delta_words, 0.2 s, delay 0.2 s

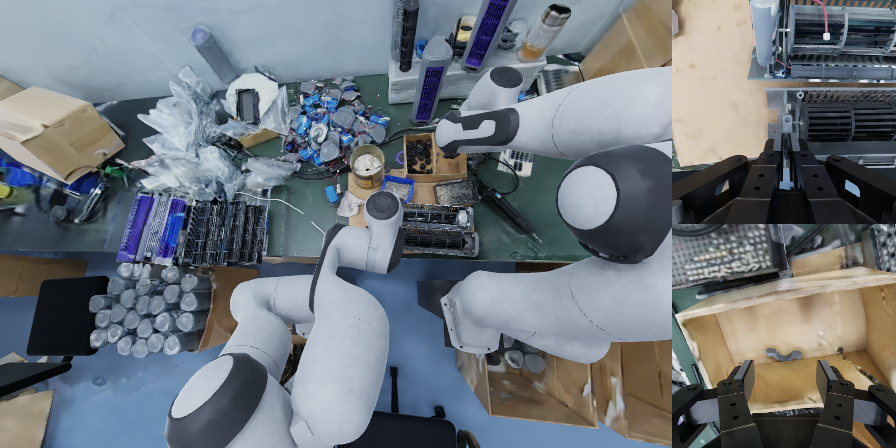R 248 842 459, -12 99 6, -24 3 -97, 49. L 24 837 155, 5 100 -1, 99 -5 -11, 5. Camera 939, -17 96 23, 98 17 0

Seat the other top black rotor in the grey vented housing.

R left 6 down 20 away 3 ccw 5 tipright 1 open 1 L right 6 down 8 away 2 tipnear 1 tipright 1 close 5
